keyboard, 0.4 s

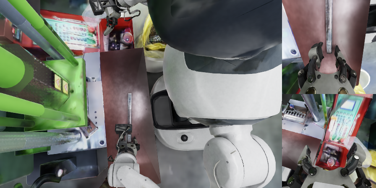R -188 793 487, -75 60 -29, -37 -1 93, 121. L -54 919 -26, 0 89 46, 100 -1 0, 35. Camera 937, 0 98 20, 100 0 0

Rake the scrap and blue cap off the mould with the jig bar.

L> a1 x35
